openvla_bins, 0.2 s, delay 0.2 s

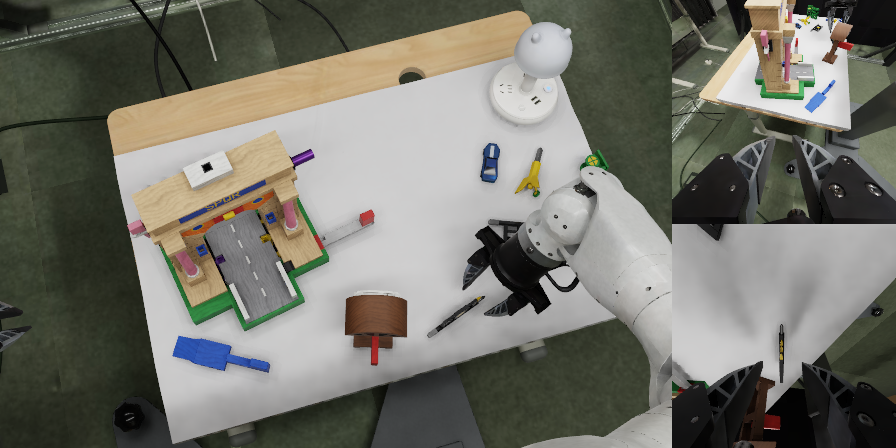R 219 115 1172, -41 54 74, 57 78 -25, 48. L -432 134 1019, 54 -4 84, 49 83 -28, 21. Camera 1230, 0 -32 -95

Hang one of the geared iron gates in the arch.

128 128 128 128 128 128 155 128 128 128 128 128 128 70
